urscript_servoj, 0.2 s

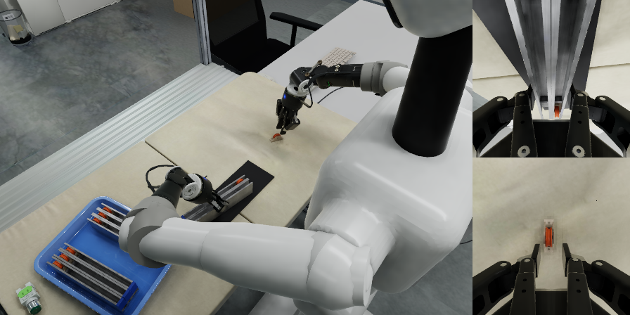R joints -44 -45 58 -64 41 -43 52, 423 -346 48, 12 18 -98, 86 -51 1, 29. L joints -68 20 -106 -67 143 38 18, 388 27 47, -9 -53 -85, 98 -18 0, 43. Camera -22 428 881, 43 -50 -75, -76 -65 0
servoj([-0.7597, -0.7892, 1.0068, -1.1182, 0.7213, -0.7576, 0.9099]) # right
rq_move(171) # right
servoj([-1.1909, 0.3470, -1.8566, -1.1628, 2.4927, 0.6708, 0.3135]) # left
rq_move(132) # left

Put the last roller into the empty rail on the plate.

servoj([-0.7432, -0.7621, 1.0171, -1.0735, 0.7696, -0.7579, 0.8585]) # right
rq_move(174) # right
rq_move(254) # left
